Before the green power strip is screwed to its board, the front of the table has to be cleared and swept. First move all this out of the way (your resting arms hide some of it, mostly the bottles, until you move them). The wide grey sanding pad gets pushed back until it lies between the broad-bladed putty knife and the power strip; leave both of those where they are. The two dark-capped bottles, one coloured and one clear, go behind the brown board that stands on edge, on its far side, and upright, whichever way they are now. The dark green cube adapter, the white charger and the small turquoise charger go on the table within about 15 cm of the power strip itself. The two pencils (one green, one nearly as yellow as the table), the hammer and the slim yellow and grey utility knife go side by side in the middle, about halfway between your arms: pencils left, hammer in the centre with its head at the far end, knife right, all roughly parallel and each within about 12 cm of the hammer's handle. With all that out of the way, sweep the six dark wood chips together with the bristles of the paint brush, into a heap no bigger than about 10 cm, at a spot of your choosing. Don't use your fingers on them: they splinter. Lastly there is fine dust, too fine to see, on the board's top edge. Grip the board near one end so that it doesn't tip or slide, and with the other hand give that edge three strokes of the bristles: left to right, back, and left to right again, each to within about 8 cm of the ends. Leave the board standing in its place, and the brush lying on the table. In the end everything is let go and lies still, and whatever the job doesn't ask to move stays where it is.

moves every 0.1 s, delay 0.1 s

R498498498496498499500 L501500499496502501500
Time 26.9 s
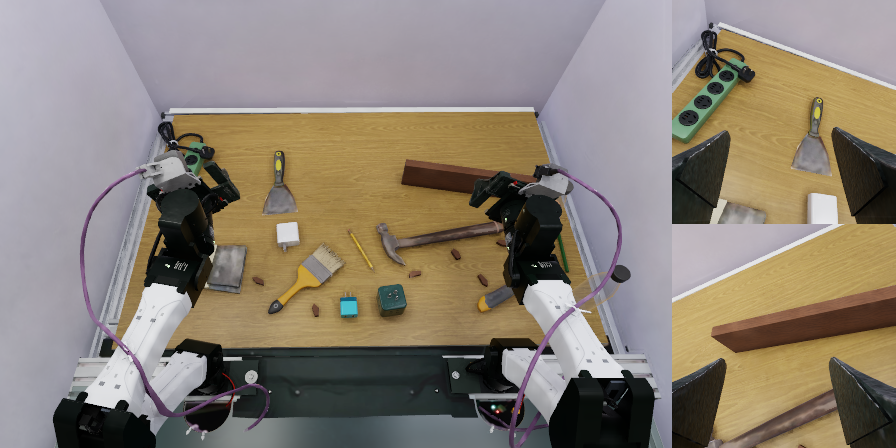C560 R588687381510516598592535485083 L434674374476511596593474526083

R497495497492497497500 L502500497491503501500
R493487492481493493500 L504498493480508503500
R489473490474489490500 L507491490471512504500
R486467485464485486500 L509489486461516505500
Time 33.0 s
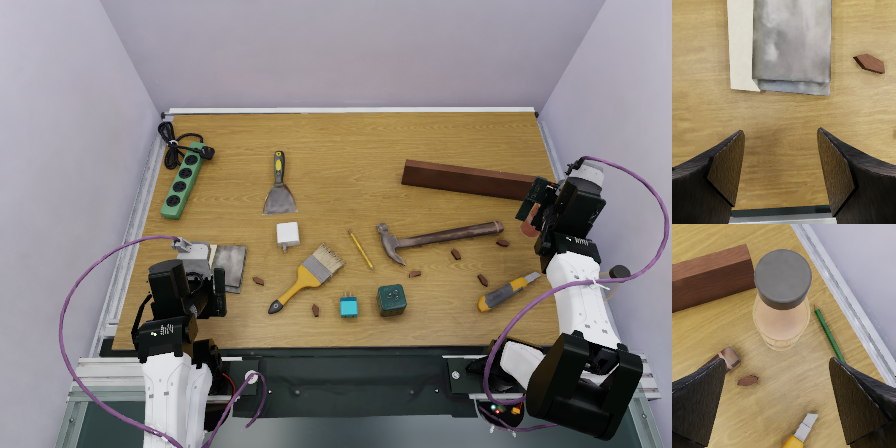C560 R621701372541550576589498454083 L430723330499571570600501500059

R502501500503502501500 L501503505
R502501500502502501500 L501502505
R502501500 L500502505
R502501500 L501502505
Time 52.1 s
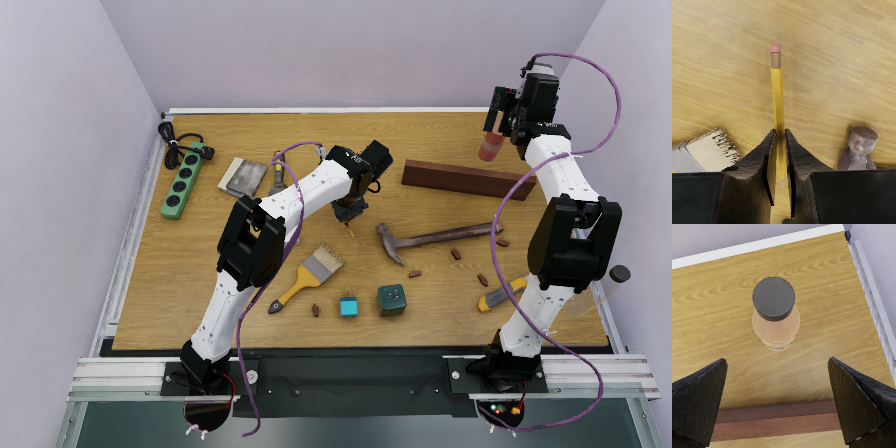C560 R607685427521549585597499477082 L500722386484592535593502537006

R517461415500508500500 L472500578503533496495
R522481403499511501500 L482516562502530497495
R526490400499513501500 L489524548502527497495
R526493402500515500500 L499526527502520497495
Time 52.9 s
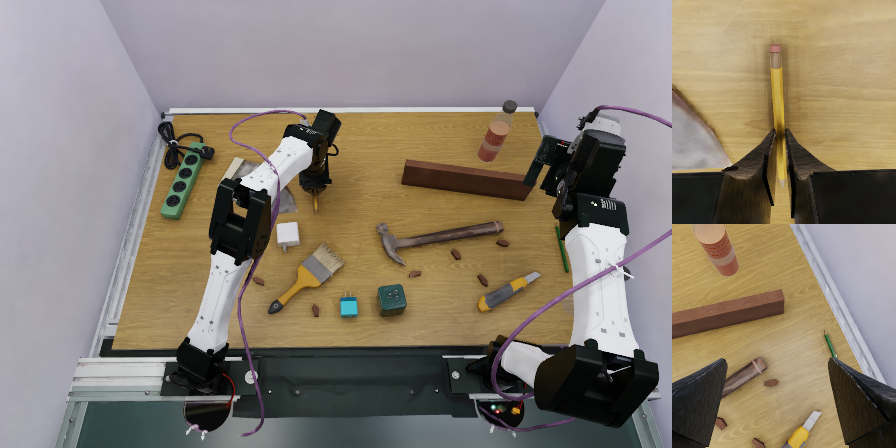C560 R617673371538547580591499458082 L486735407495594534600502507006

R522509402499526502500 L512503512505504495495
R521521403497530503500 L510503509504504496514
R520530404496533503500 L509502507503504496514
R518548417496533504500 L509502507503503496512
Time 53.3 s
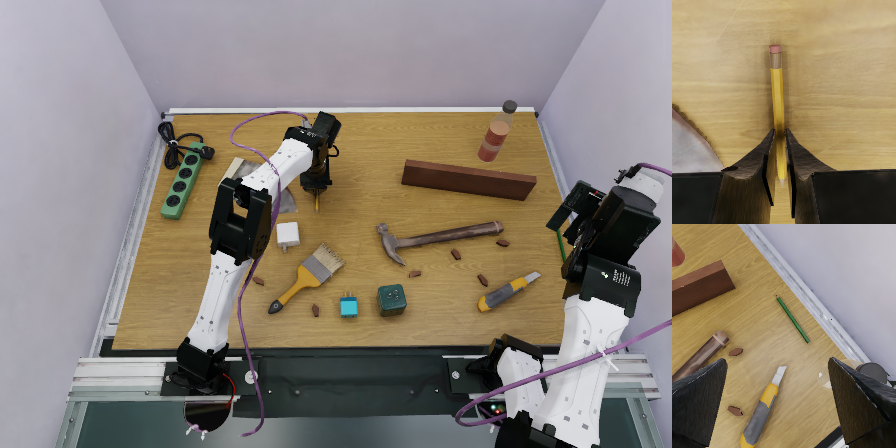C560 R623674341558544568576500435082 L486735408496593537600502506018

R516562428496532504500 L509502506502503496500
R517568453497524504500 L509494506502503496500
R519565473498518502500 L509487505502503496500
R519542492501511500500 L504463498502502496500
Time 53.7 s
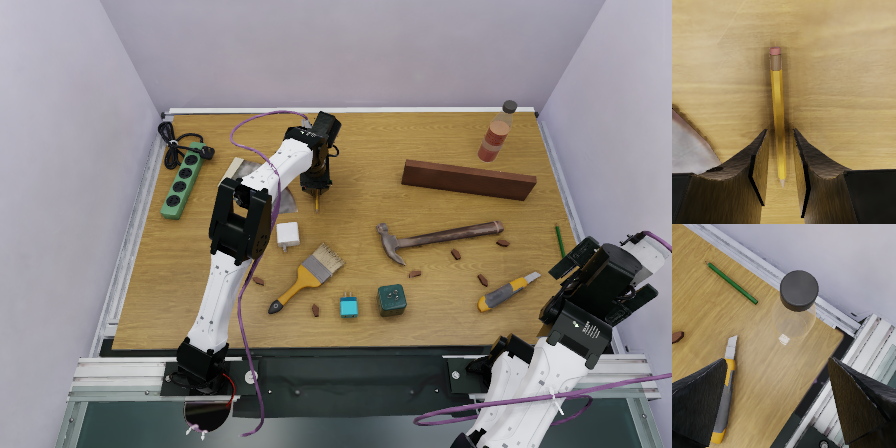C560 R629698321573552545554497416082 L486735408497593536600502506019

R518521505504504498500 L500438490502501497500
R514498509506502496500 L487433469502499498540
R512491508506501496500 L476430451504496497540
R507493507504500497500 L465442433505495498540
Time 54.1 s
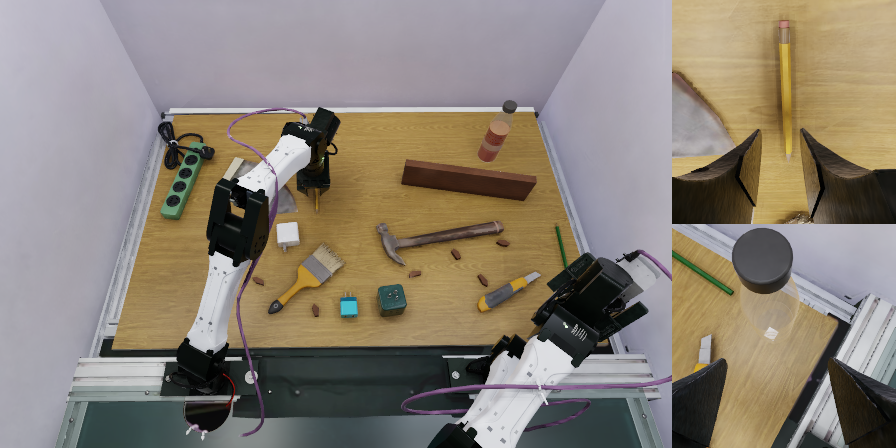C560 R631702322574550544552498414082 L482727399495595532600504506057

R505496505503500498500 L461456430506493498523
R504497504503500498500 L469481447508493498518
R504498503 L477500463507494498508
R503498503 L490510487508496497500
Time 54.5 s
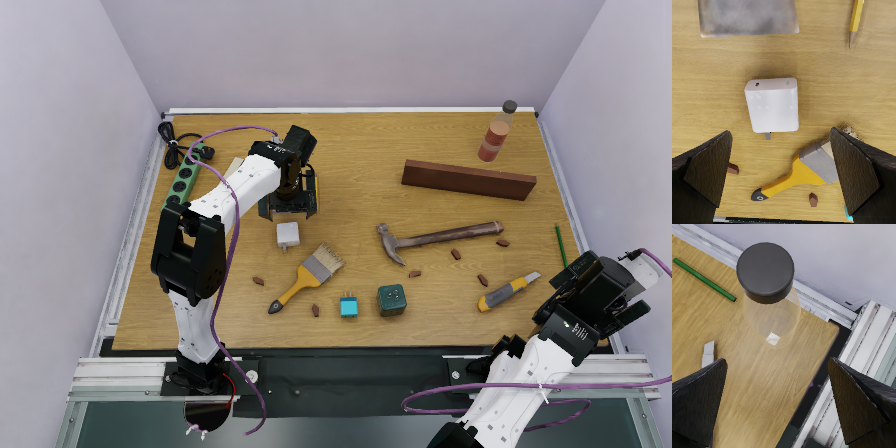C560 R632701323575549545552499415082 L469720373490595530599506512080

R503499503 L499511502508497497500
R503498502 L505502513509499496500
R503498502 L507494516509499496500
R503498502 L506490515509499496500
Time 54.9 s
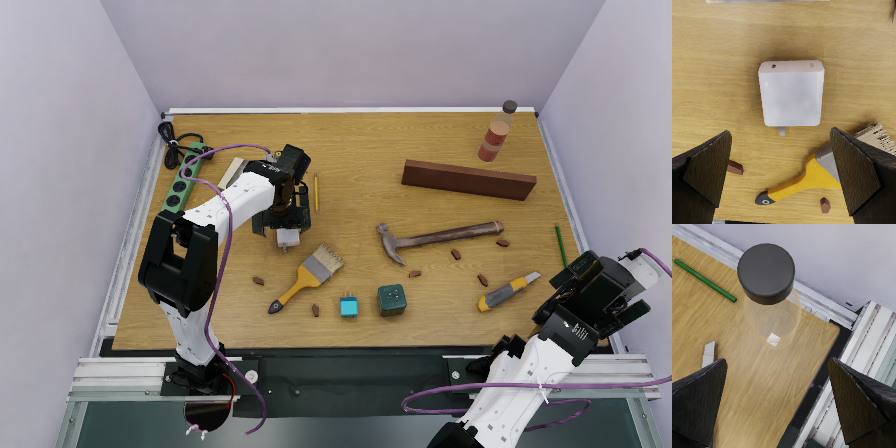C560 R632701323575549545552499415082 L468724372490595531599506513080

R503498502 L505491512507499496500
R503498502 L505491510506500497500
R503498502 L504491509506500497500
R503499502 L504491509506500497500
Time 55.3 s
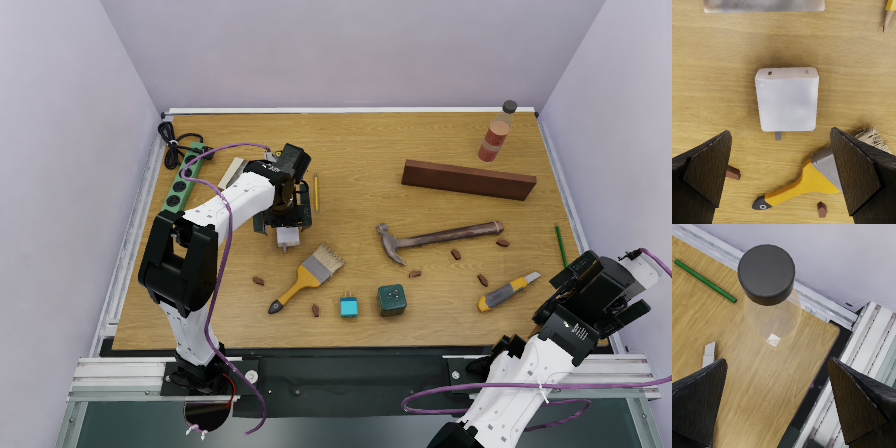C560 R632701323575548545552499415082 L468724372490594532599505513080

R502499502 L504492509506500497500
L504491508506500497500
L504492508505500497500
L504491508505500497500
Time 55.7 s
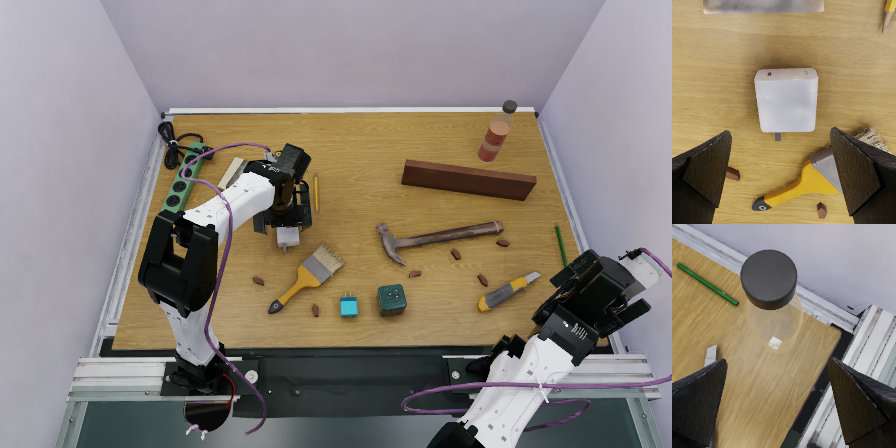C560 R632701324575547546552500415082 L468724373491594532599505513080

L504491508505500497500
L504491508505500497500
L504491508505500497500
L504491508505500497500
L504491508505500497500
L503491507505500498500
L502493505504500498500
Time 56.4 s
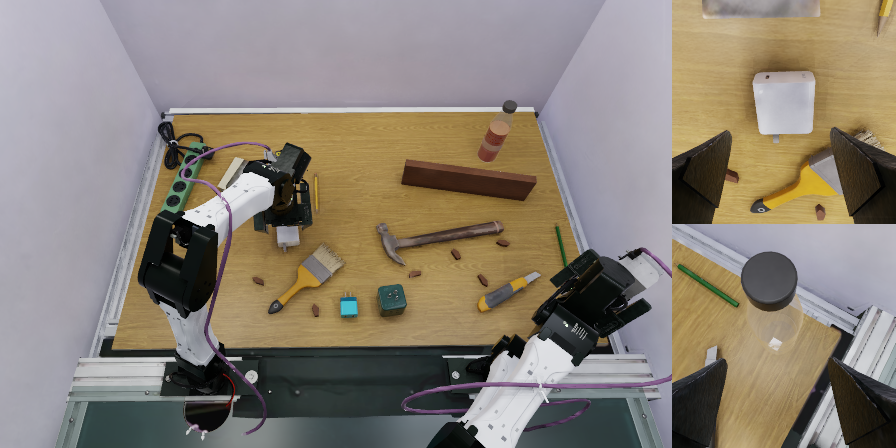C560 R633701324575547546552500415082 L469723374492594534599504514080

L502495503
L501497502
L501498501
L501498501
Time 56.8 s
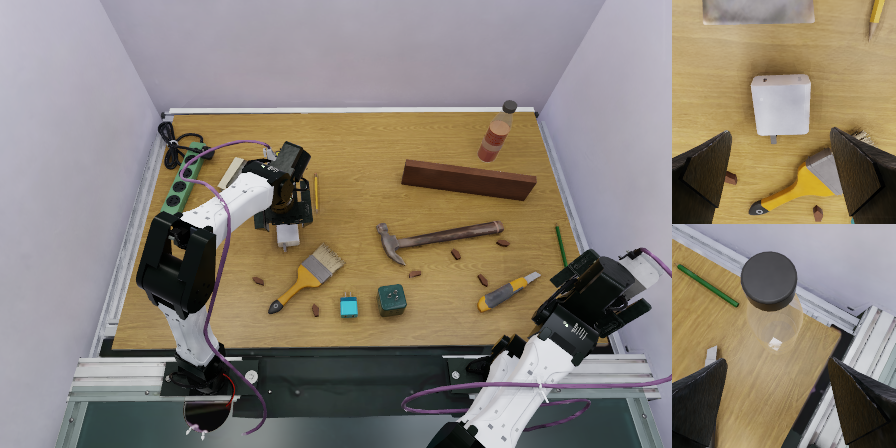C560 R633701324575547546552500415082 L469722374492593536599503514080

L500498501
L500498500
L500498500
R502503502 L500502500
R504506503 L500506500
R511513508 L500515499
R516518512 L500522499501499499500
R522522516 L501524500
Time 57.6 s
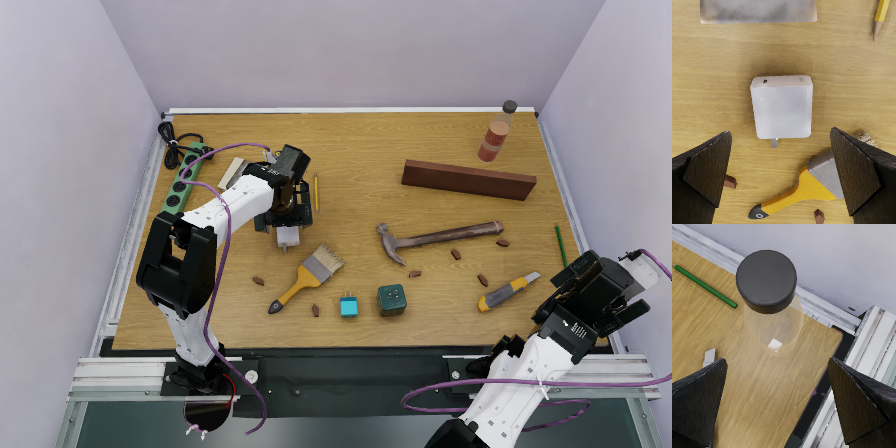C560 R635705325575548545551500414082 L469726373492593536599503514080

R524521519 L502524502
R524515519502498497500 L503520504
R522508518503498496500 L502519504
R517500515503498495500 L502517503
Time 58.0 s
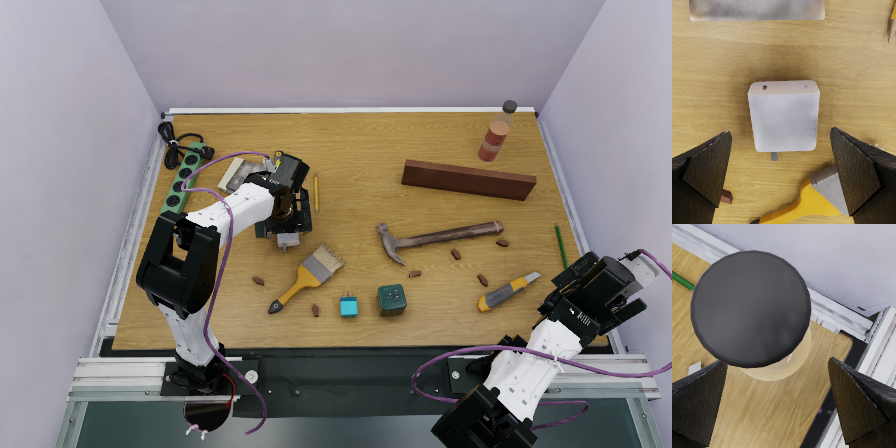C560 R640715328573552543551500414082 L469730373493592537599501514080

R513495511503498495500 L501516501
R508493508503499495460 L501514501498500501460
R505494505502499496460 L500513499498500501460
R503496503501499498460 L500512499498500501460
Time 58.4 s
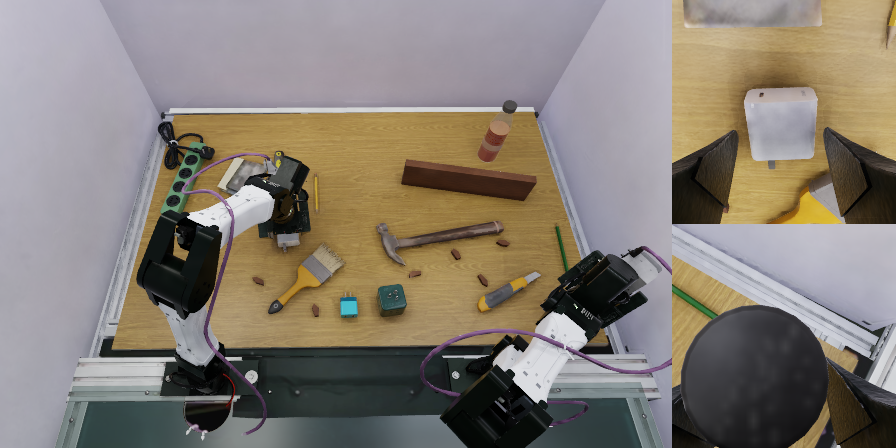C560 R643714331574549545552500414053 L469731374494592539599501514053

R502497501500499498460 L499512498497500501460
R501497501500499498460 L500512498497500501460
R501496502501499498460 L500512498498500501460
R501497501 L500512498
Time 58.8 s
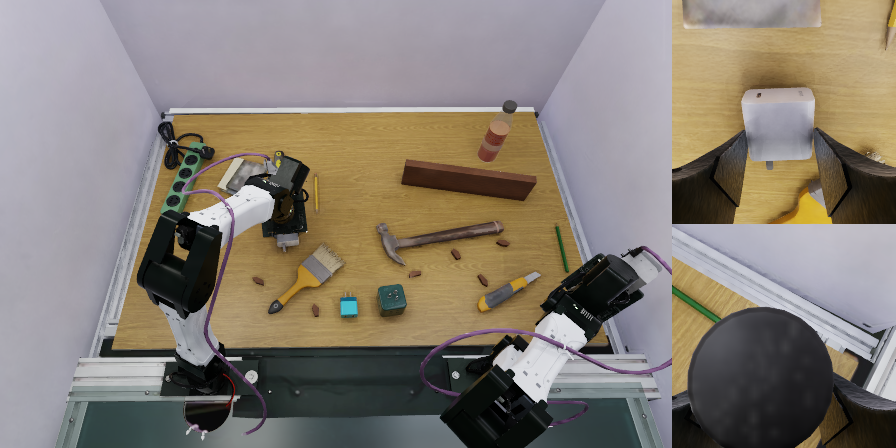C560 R643715331574549545552500415053 L469731374494592539599501514053

R501497501 L500512498
R501497501 L499512498
R501497501 L499512499
R501497501 L499512499
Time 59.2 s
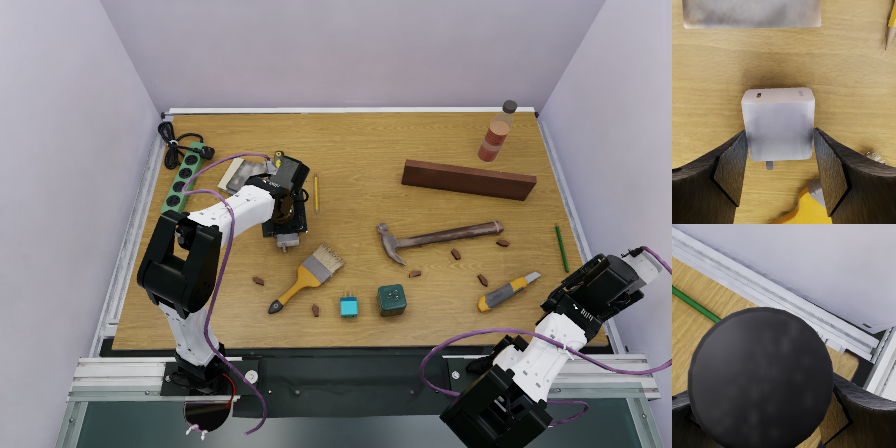C560 R643715331574549546552500415053 L469731374494592539599501514053

R501497501 L500512498
R501497501 L500512498
R501497501 L500512498
R501498501 L499512498
R501497501 L499512498
R501498501 L499512499
R501498501 L499512498
R501498501 L500512498
R501498501 L500512498
L500512498
L499512499
R500492501 L499497499
R500486501 L499482499
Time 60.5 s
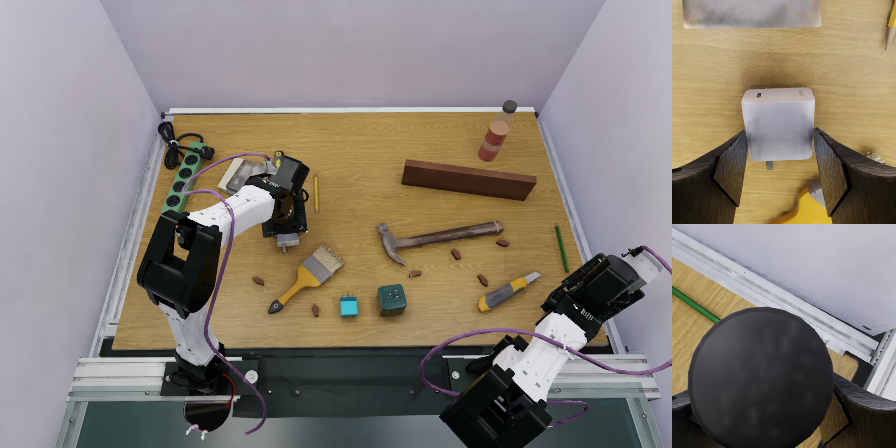C560 R644714331574549546553500415053 L469731374494592539599501514053

R499465502500498500490 L490465499499502501490
R498444504500496500490 L481449500500504500490
R493423516500491499490 L459448501501507499490
R486420524500487500490 L440452500501510498490
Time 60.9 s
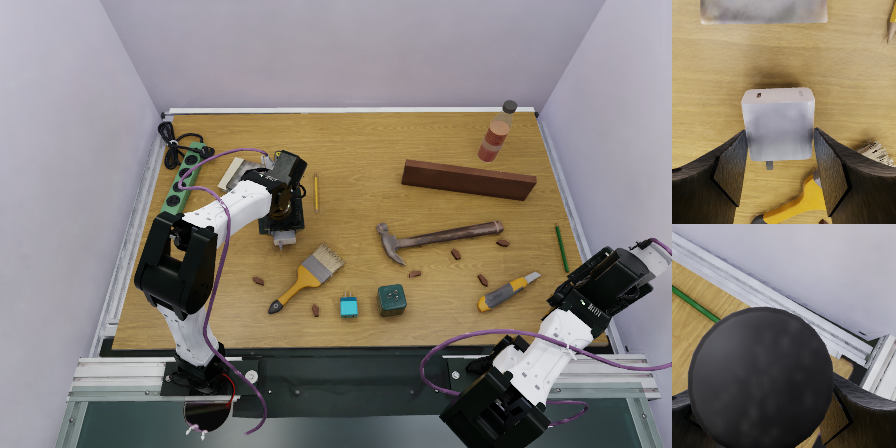C560 R645700333575545549555500416053 L465723374493592538599502514053

R473438538497484503490 L424467499501512498490
R462457550495481505490 L419482497500515499490
R455478560494482506490 L420494494499518499490
R456485562495486504490 L423498495499520499490
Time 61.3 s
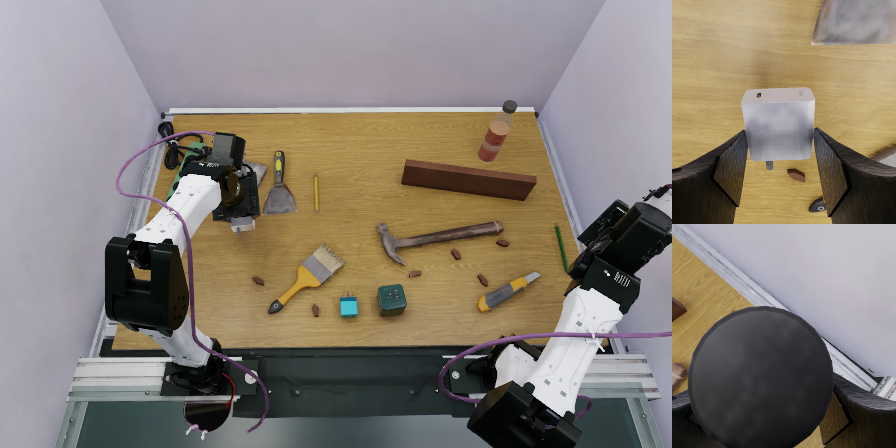C560 R635681351561545565573500432053 L437716375494592540599501512053

R460489564497489502490 L425498499500522498490
R462488567499490501490 L425498502502522497490
R464484569501491500490 L428502505502522497490
R465480575504490499490 L431506509503522497490
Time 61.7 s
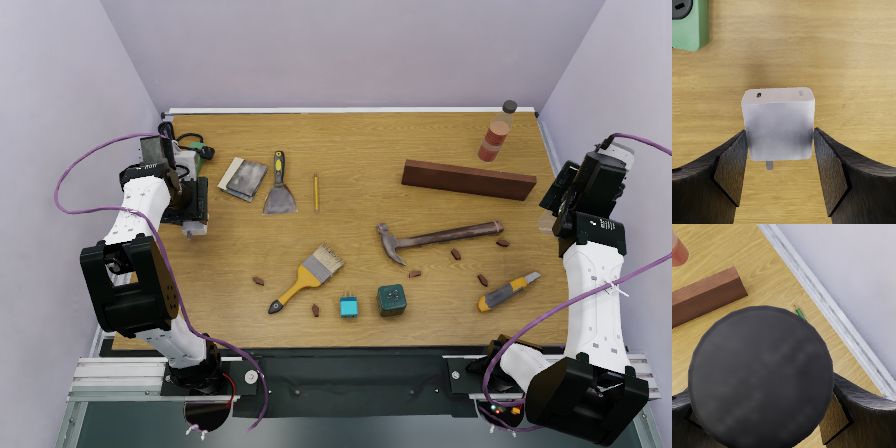C560 R620683373546553571585497447053 L408717374498592539600501503053

R464478578506489499490 L448514510504521497490
R463478579507488499490 L463519511505519497490
R461477580507487500490 L485522510505515497490
R459476581506486500490 L496521513506512498490
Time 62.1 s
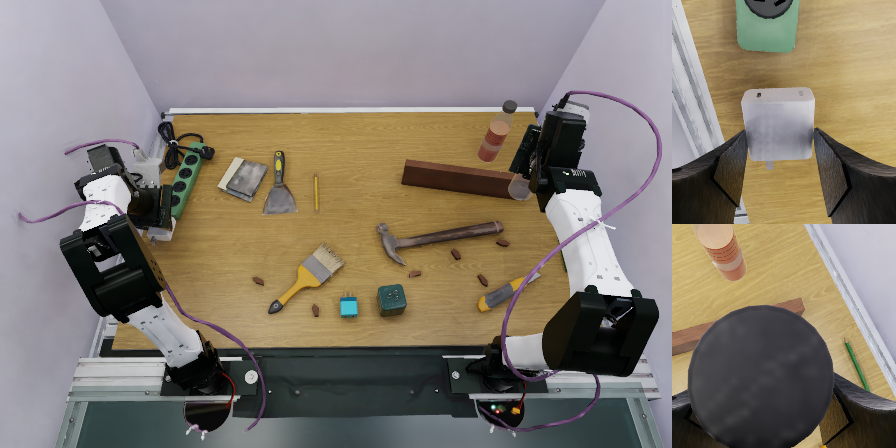C560 R606682401533552578593497462053 L391724373503592538600500492053

R456477582506484500490 L503518514506509498490
R453479581505483500490 L506520510504507497490
R452487579504482500490 L506517509503505496490
R452493577503481500490 L506514508503505496490
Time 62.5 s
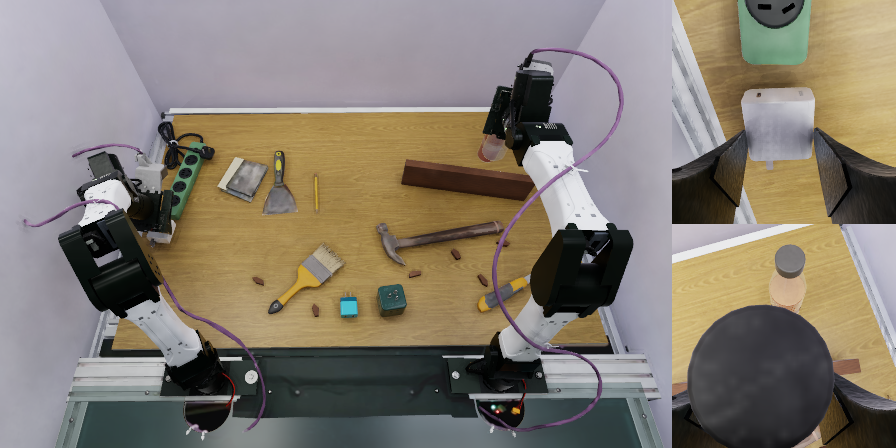C560 R595679425522549584597499475053 L391729374504592539599500489053

R455510567501480500490 L506507507504504496518
R457524558499480500490 L506504507504504497518
R466546540498482500490 L507503506503504496517
R472557529499484500490 L507502506502504496500
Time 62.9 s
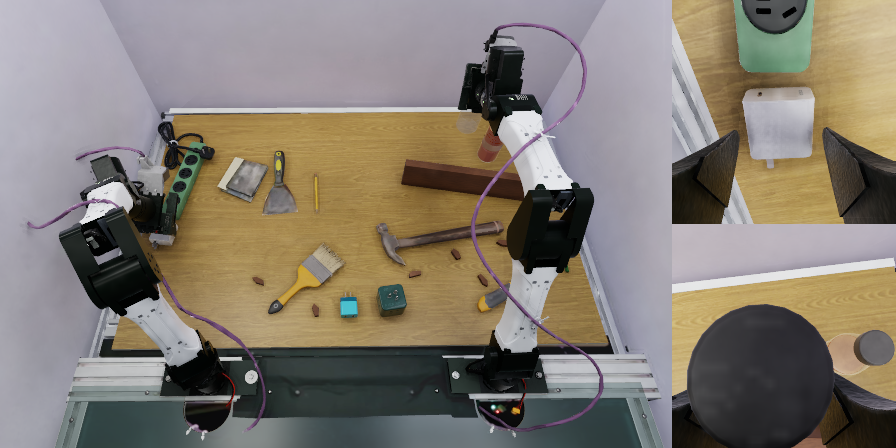C560 R584688445507550586600499492053 L391730375504591540599501488069

R480551515501489500490 L507496504502504496500
R485541509503492501490 L508489504502504496500
R489522507505495501490 L514469502502506496500
R490507508506497501490 L521449500502508496500
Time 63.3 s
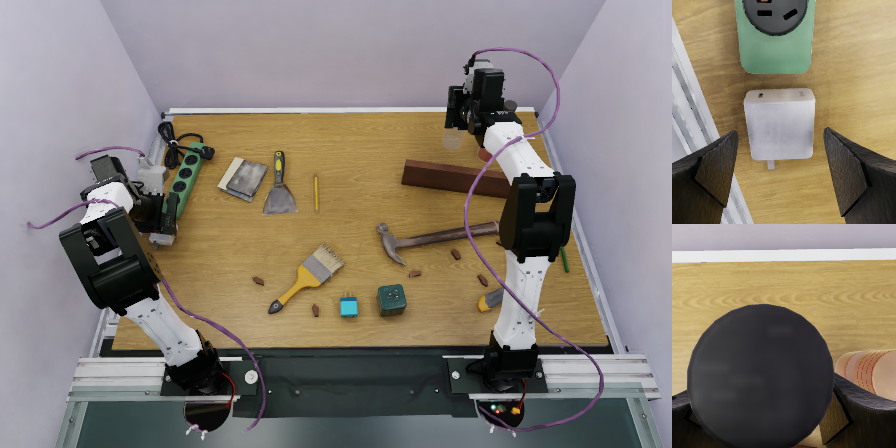C560 R581707447499553585600500501053 L391729375505592539599500488069

R492496508506498500490 L541442494502513497513
R493494506505498500490 L560442488503518498513
R493497503 L582458477502522497510
R493500501 L591476469499524496500
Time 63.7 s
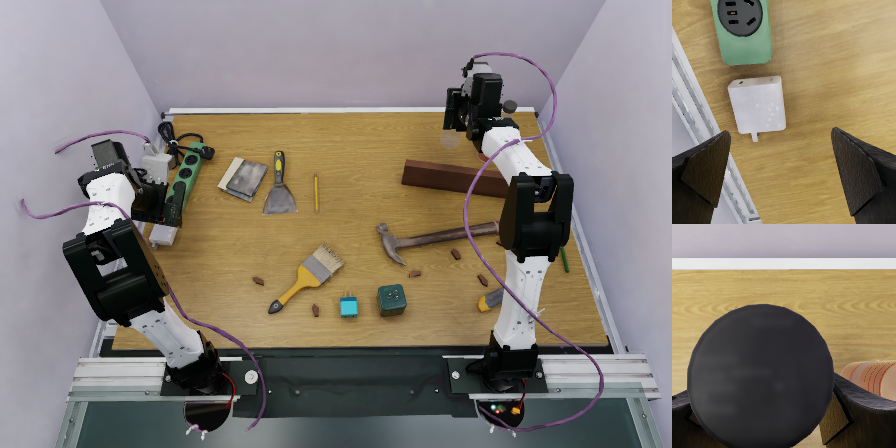C560 R581706449499549587600500501053 L403713375507590543597504476082

R493500500 L594493461495523496500
R494500500 L592497462495522496500
R493500500 L590496463496521497500
R494501500 L586494464496519498500
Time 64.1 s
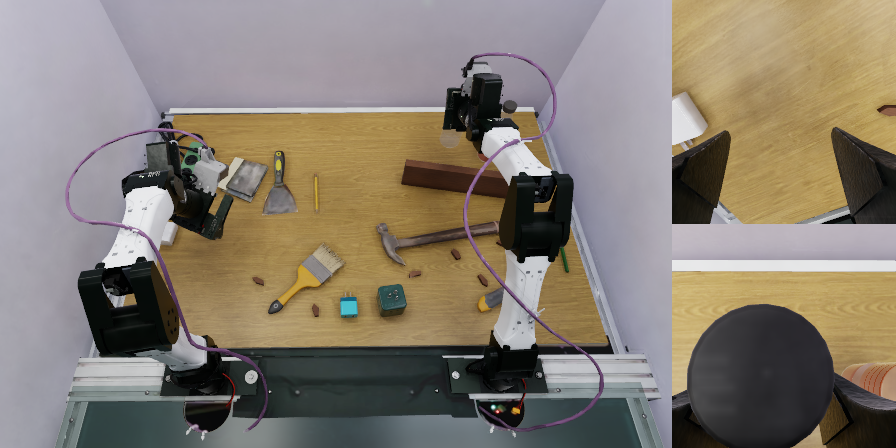C560 R581705449499549587600500502053 L432711366519590538587502451082

R494501500 L584493465497518499500
R494501500 L583495465496516500500
R494501499 L581497463495516500500
R494501499 L580497464495515501500
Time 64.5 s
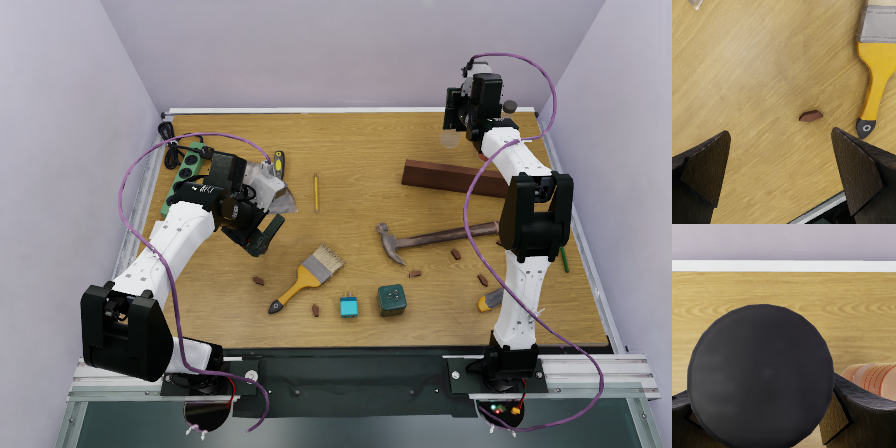C560 R581705449499549587600500502053 L461709357528591532572503431082

R494501499 L578495466496514501500
R494500500 L579493470497514501500
R494500500 L581491474497514501500
R494500500 L582491474498515501500
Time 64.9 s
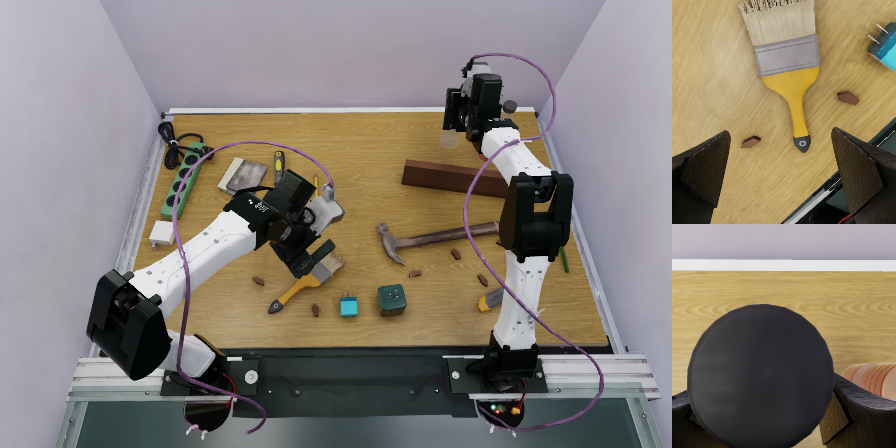C560 R580706449498549587600500502053 L487708347532592524555502417082

R495500500 L582491473498515501500
R495500500 L582492472498516502500
R496500500 L579494472497516502500
R496500500 L576497473497516503500
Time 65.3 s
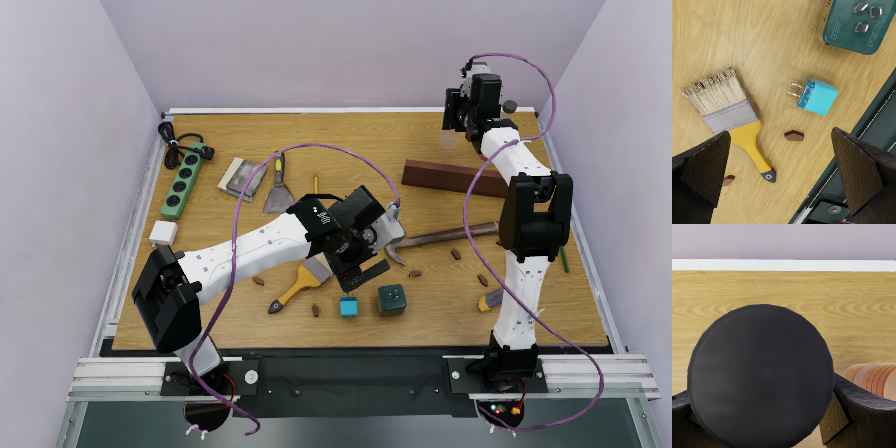C560 R580706449498549587600500502053 L515706339536592518538503407082

R497500500 L559507477497513503500
L543515481497510503500
L520519487498506503500
L510516493498503502500
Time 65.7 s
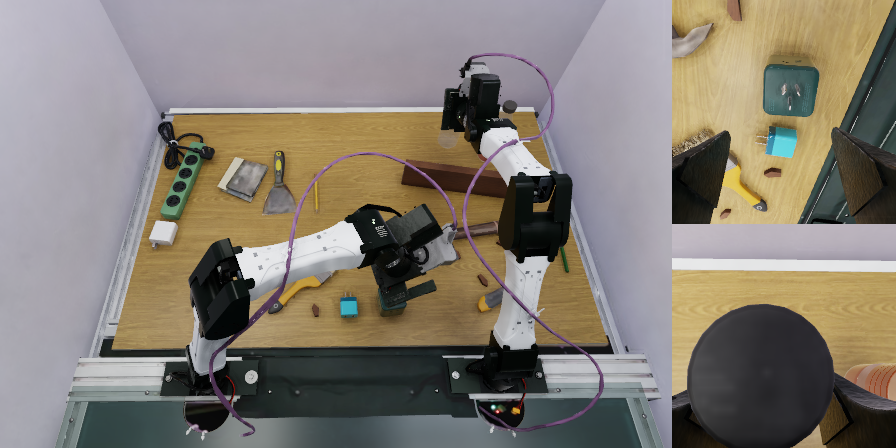C560 R579706449498549587600500503053 L532710332535593511525502403082

L506508498
L505505500
L504505499
L503505499
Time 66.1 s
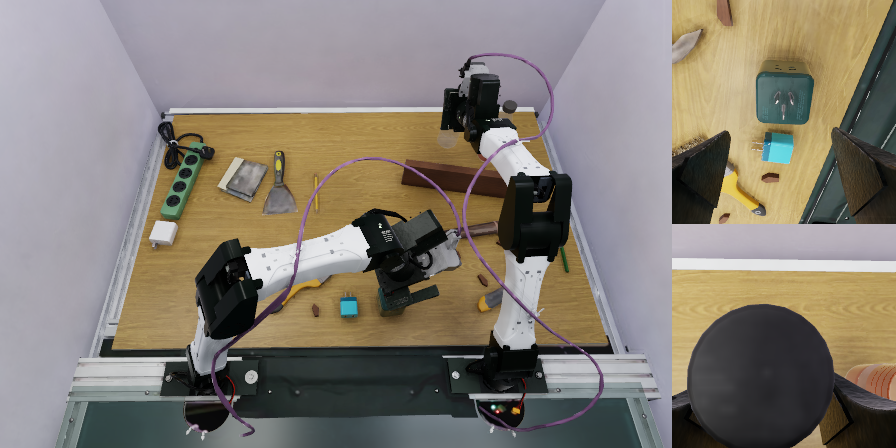C560 R579706449498549587600500503053 L533711332536593511525502403082

L503506498
L502506499
L503506498
L502506498
L502506498
L502506499
L502506499
L502506498
L502506498
L502506498
L502506498
L502506498
L502506498
L502505499
L501503499
hold
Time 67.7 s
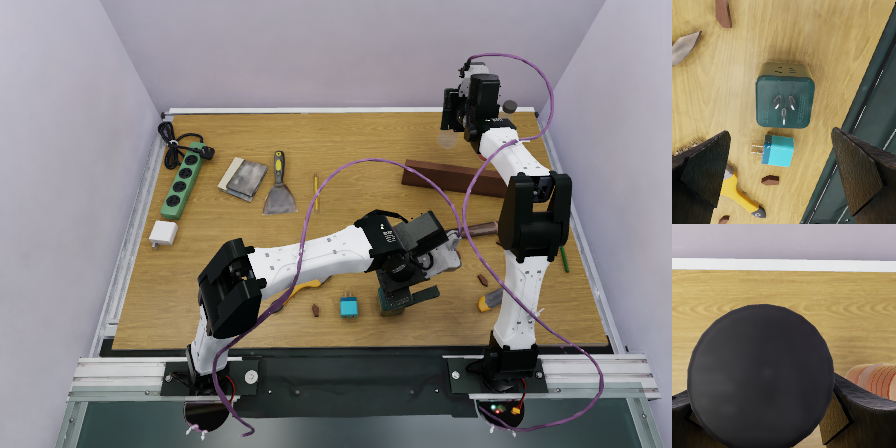C560 R579706449498549587600500503053 L533712332535593511525502403082

L501498498
L501498498
L501498498
L501498498
L501498498
R500502500 L500504498499502499500
R500505500 L500510498499504499500
R500512500 L500525497499506499500
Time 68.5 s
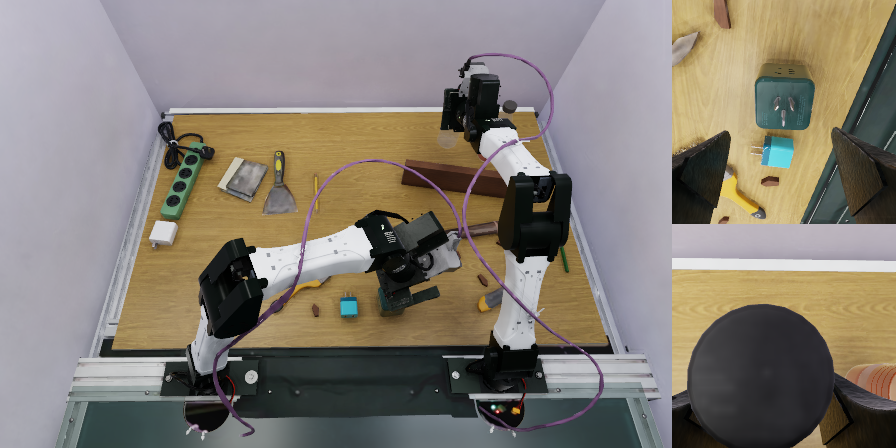C560 R579706449498549587600500503053 L533714332535593510525501403082

R500518500 L500535497500509499500
R501524499 L502539498500508498500
R501527498 L505537500501507497500
R500522499 L508526502501505496500
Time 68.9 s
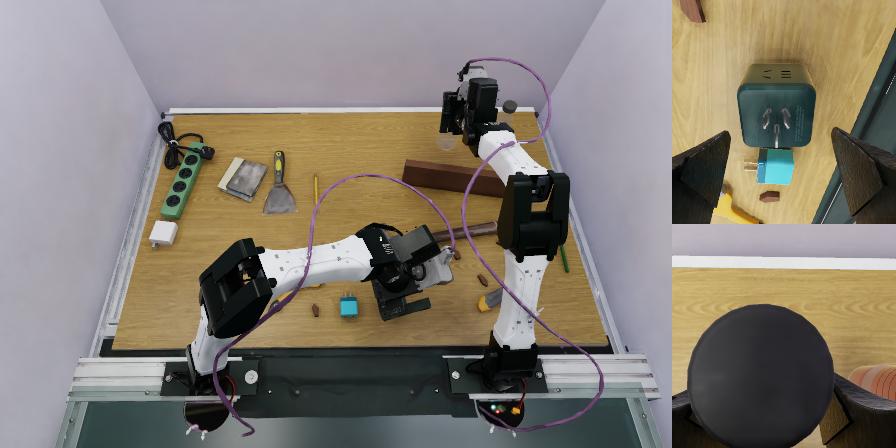C560 R579711449498549587600500503053 L531726330533594507519500402082

R500514500 L508517503501504496500
R500507500 L508506503501503496500
R500503500 L506501503501502497500
R501503499500501500530 L504501502501502498460
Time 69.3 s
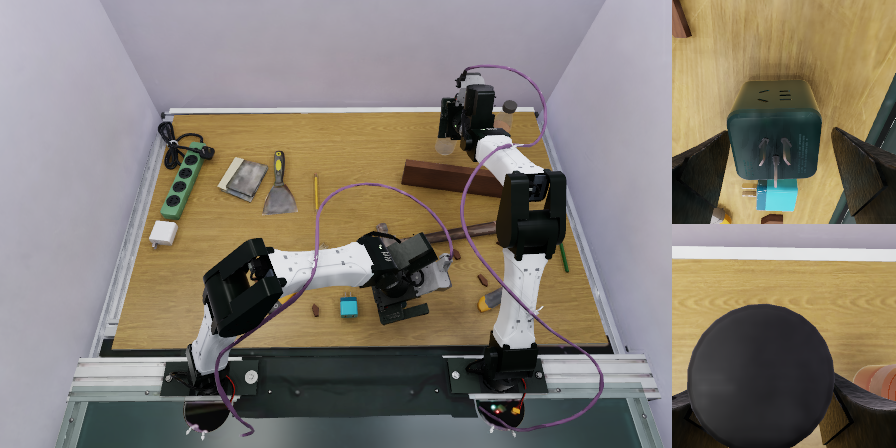C560 R579713449498549587600500503053 L533730331536593507517501402082

R501504498499501500530 L501501501500501499460
R501504498499501500528 L500501501500501500460
R501505497 L499502500500501500460
R501505497 L499502500500501500460
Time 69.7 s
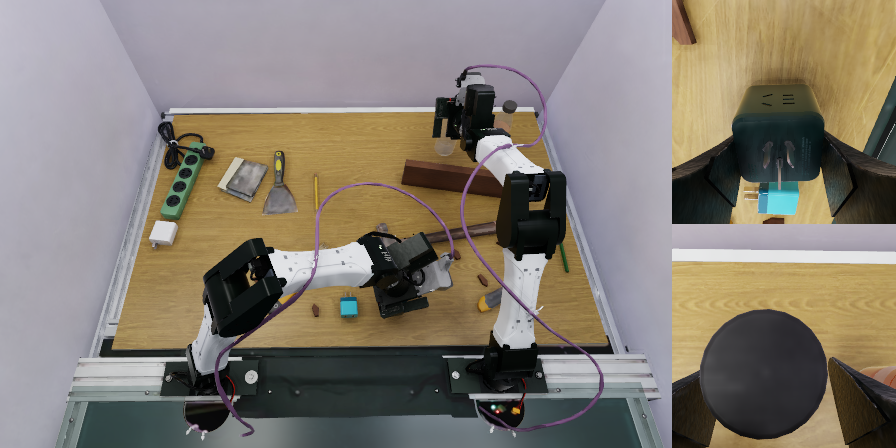C560 R579713450498548588600500503082 L533730331537593507517501402057

R501505497 L499502500500501500460
R501505497
R501505497
R501505497
R501505497
R501505497
R501505497
R501505497
R501505497
R500503498
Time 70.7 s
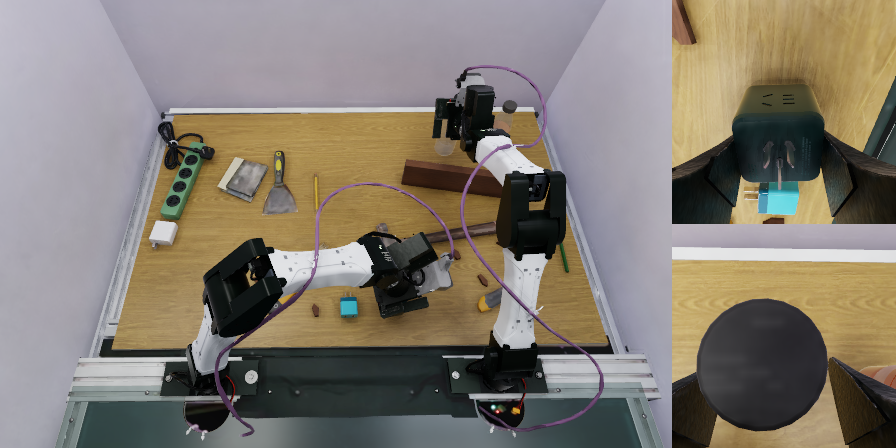C560 R579714449498549587600500503082 L533730331537593507517501402057

hold
hold
hold
hold
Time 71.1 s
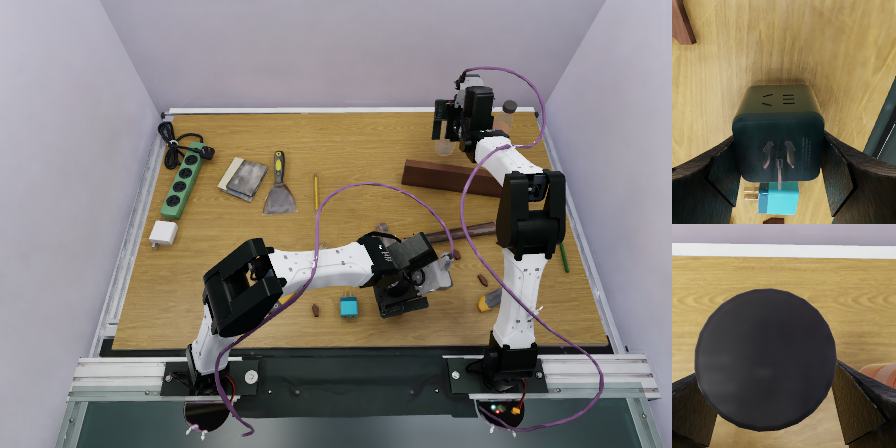C560 R579715449498549587600500503082 L533730331537593507517501402057

hold
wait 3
R501491496 L499492500
R501484492 L500482500
R501464481 L492459507500492499490
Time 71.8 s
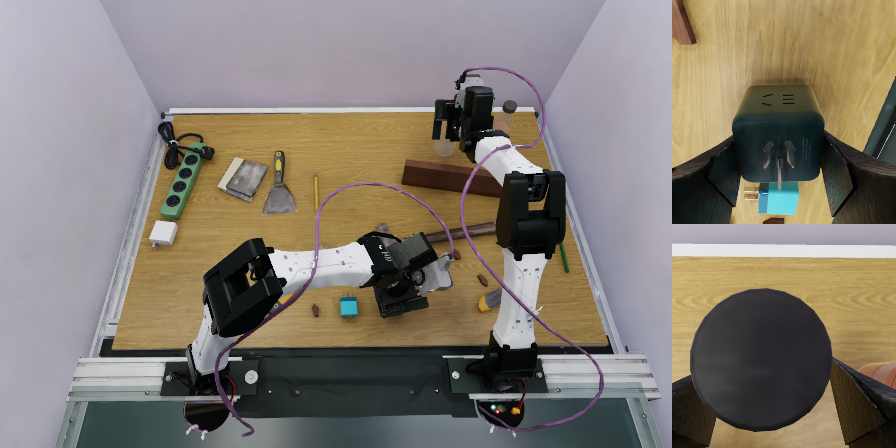C560 R579715449498549587600500502082 L533730331537593507517501402057

R501443469 L484436513500482499490
R499429456498494496500 L461428527499466500490
R497422448497489493500 L441426540500453501490
R492448440488476485476 L418443545500444503490
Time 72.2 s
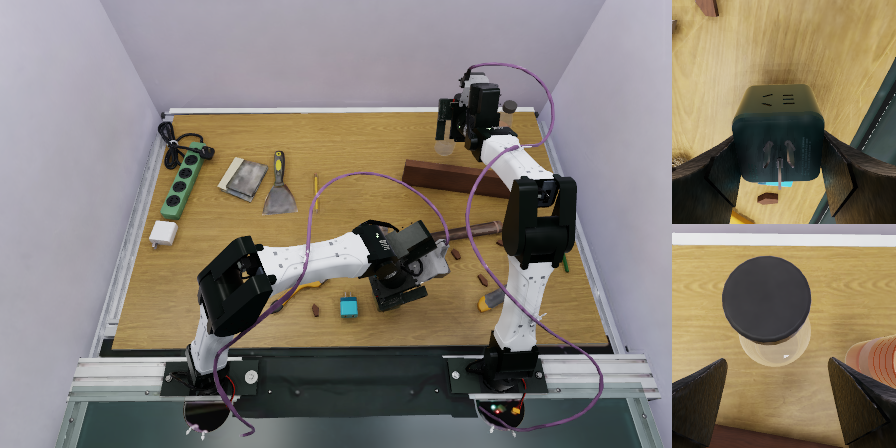C560 R580701440498551586600498503082 L526718336533594511537498407057

R487483432478465478476 L406462544498440506490
R482515426470453475483 L402480539497439508490
R479527422468445474500 L400491535496439508490
R477523417471437480500 L403493534497440507490
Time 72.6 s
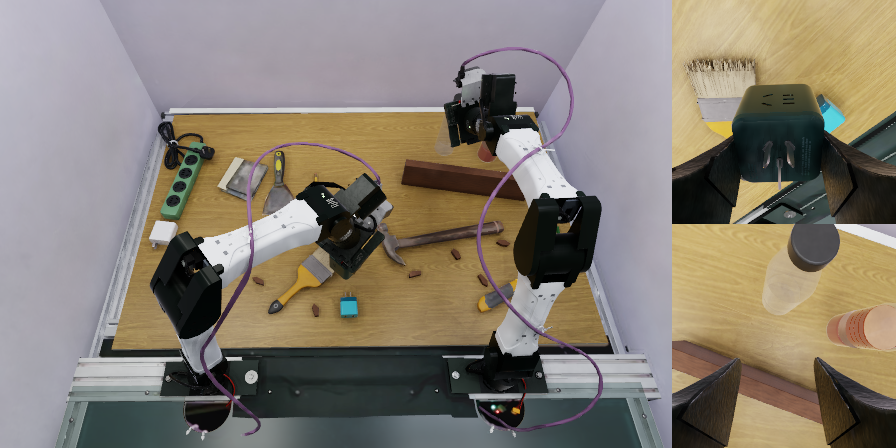C560 R577700422485570570591482537058 L499711350518595524582499443057

R475516415475433485500 L404491534499440506490
R474513412480430495500 L406487535501441505490
R473511410483428503500 L408486534502441505490
R473514409488430513500 L408487534503442506490
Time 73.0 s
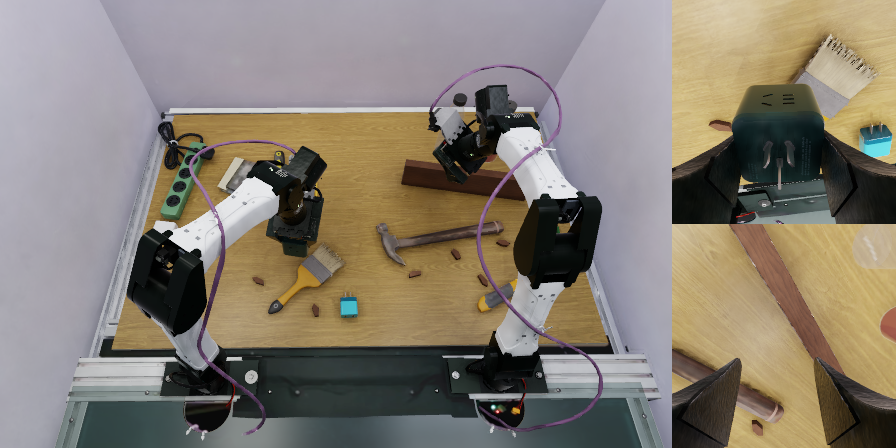C560 R571710401463587534550488586058 L471712362498597526600502500057

R473520406489432521500 L409487534503442507490
R479528419492445524500 L411486536504443508490
R481530437495456525500 L411486538504443508490
R483523460498471521500 L411490536504443509490
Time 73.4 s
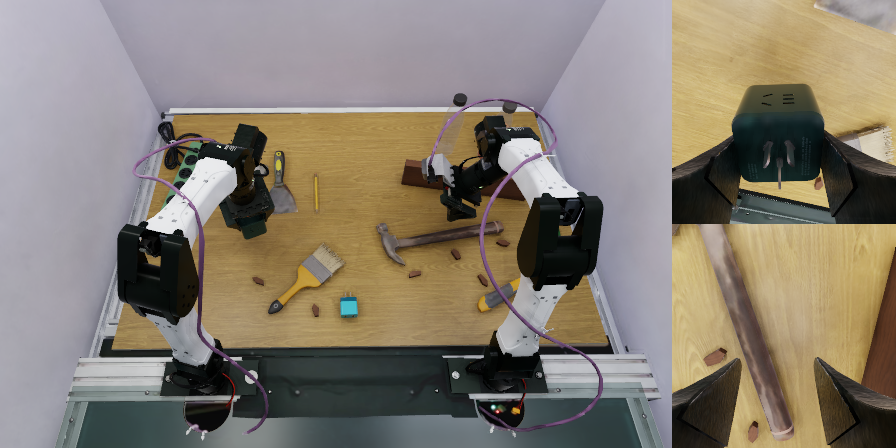C560 R566722377441581496493500600058 L442711375479596521580504560057

R486517476498483516500 L410491533503443510490
R489507486498491512500 L413497530504444511490
R492501489497496510500 L417503527504445511490
R493497490497498509500 L433515519503453511490
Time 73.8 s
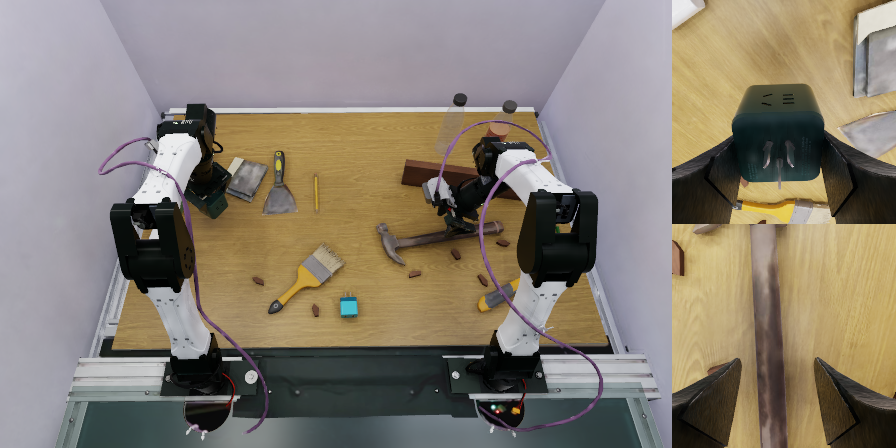C560 R564726375438578491482497598058 L418715387466594509537505593057

R494496490495500508500 L447523514503460511490
R495497489494500508500 L468525504502473509490
R495496489494501507500 L481521502502483508490
R495496489494501507500 L488514501503491507490
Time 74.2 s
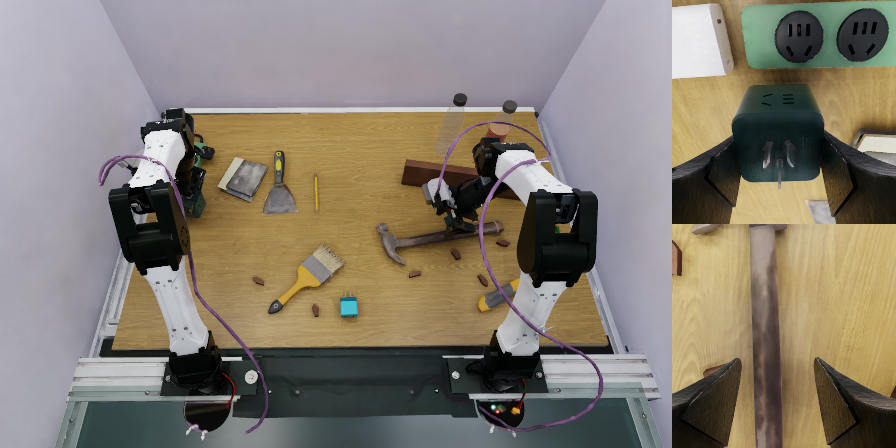C560 R564726375437577491481496598058 L410724389462592499513506599057

R495496489494501507500 L490512499501494507490
R495496489494501507500 L490509499500496507490
R495496489494501507500 L490505499500497506490
R495496488494501507500 L491501499500498506518
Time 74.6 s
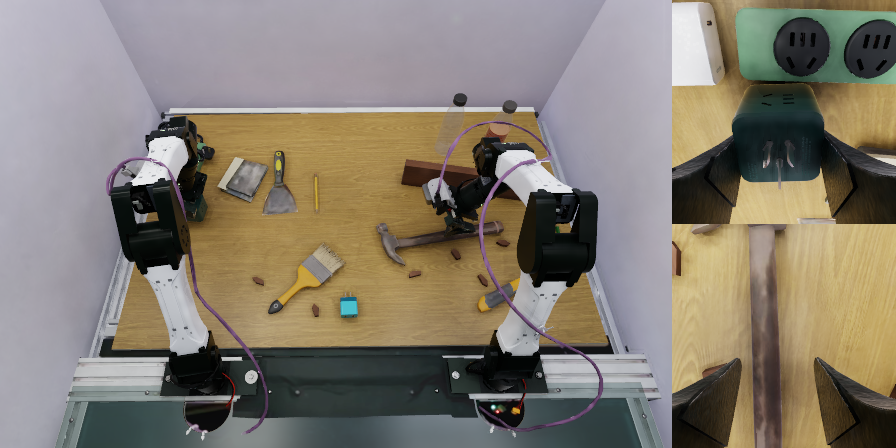C560 R564726375437577491481496598058 L410729390461592500510504599057

R495496488494501507500 L491498497499498506518
R496496488494501506500 L492497497499498506517
R496496489494501505500 L492496495498498506500
R496497489494500505500 L492496494497498506500
